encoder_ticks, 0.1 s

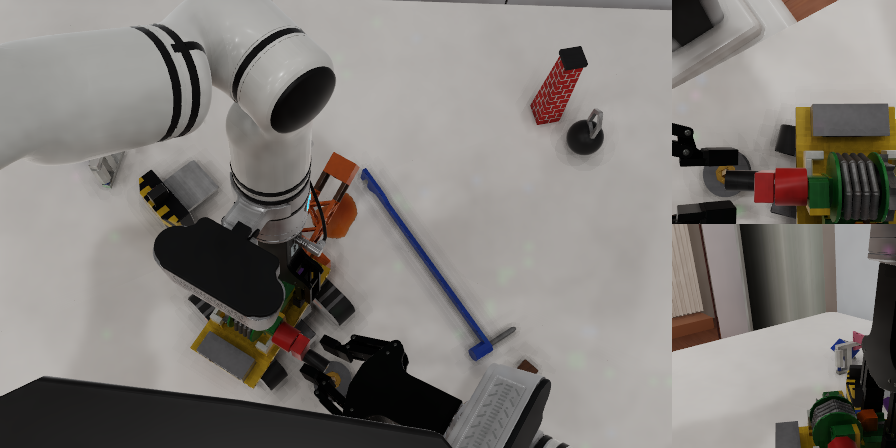R joints 28 90 -20 87 -93 -56 -33, 229 -30 94, 52 77 -37, 81 -58 -8, 26. L joints -101 -109 0 -39 53 -63 161, 314 14 82, -9 5 -100, 56 83 -1, 50. Camera 97 -34 756, 38 -2 -93, -4 -100 0
2367,3067,1815,3034,993,1410,1671,26,904,802,2044,1603,2654,1335,3882,50

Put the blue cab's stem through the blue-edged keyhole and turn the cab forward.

2488,2957,1853,3191,1157,1558,1630,25,874,964,2071,1352,2679,1451,3712,49
